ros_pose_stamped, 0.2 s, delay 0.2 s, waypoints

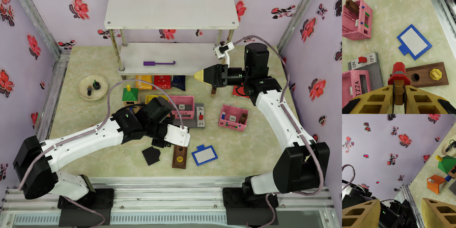R 312 -96 347, 10 99 -10, 56 -14 -82, 40. L 176 -35 184, 13 -63 -77, -90 25 -36, 10. Camera -166 -4 952, 49 -1 -87, -1 -100 0
right_pose: {position: {x: 0.3120, y: -0.0964, z: 0.3467}, orientation: {x: -0.719, y: -0.189, z: -0.231, w: 0.628}}
right_gripper: {position: 0.0399}
left_pose: {position: {x: 0.1763, y: -0.0350, z: 0.1840}, orientation: {x: 0.522, y: -0.781, z: 0.316, w: 0.129}}
left_gripper: {position: 0.0097}

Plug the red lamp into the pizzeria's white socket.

right_pose: {position: {x: 0.3116, y: -0.0963, z: 0.3471}, orientation: {x: -0.723, y: -0.192, z: -0.228, w: 0.624}}
right_gripper: {position: 0.0404}
left_pose: {position: {x: 0.1827, y: -0.0529, z: 0.2386}, orientation: {x: 0.504, y: -0.674, z: 0.497, w: 0.212}}
left_gripper: {position: 0.0000}
